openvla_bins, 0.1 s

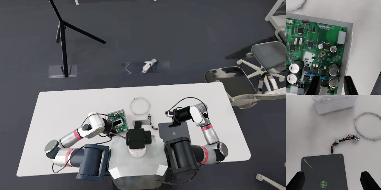R 202 182 1179, -61 38 69, 2 -87 49, 88. L -210 257 1159, 28 38 88, 42 78 -47, 36. Camera 1327, -1 -50 -87

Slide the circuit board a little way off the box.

128 128 128 128 128 128 255 130 130 132 128 127 129 97
